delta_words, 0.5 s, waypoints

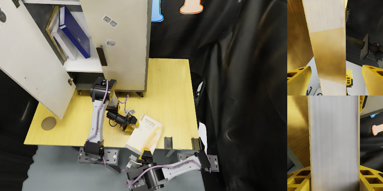R 23 1056 188, 0 22 98, 31 -93 21, 41. L -37 1060 331, 87 32 -38, 39 -92 12, 78. Camera 1160, 1 88 47, 100 -2 0

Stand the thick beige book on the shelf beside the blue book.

R up 2 tipaway 0 close 41 L right 30 down 10 near 24 tipnear 3 ccw 1 tipright 1 close 42
